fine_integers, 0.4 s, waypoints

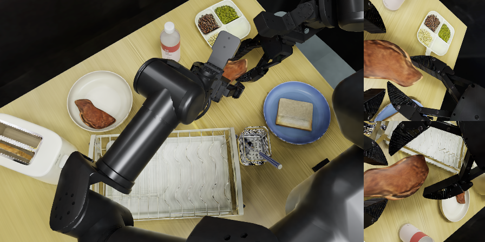R 369 -103 204, 19 61 -77, 95 -30 0, 55. L 372 -50 214, 25 -54 -81, -91 -42 0, 89. Camera 107 256 1056, 25 -17 -95, -56 -83 0
36862,-10342,20413,-21159,-15527,-7696,5463,37171,-4990,21355,22797,-14516,7466,8912

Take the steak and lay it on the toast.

36900,-10345,20442,-21150,-15533,-7697,1386,36190,-2759,24266,22847,-14567,7449,8900
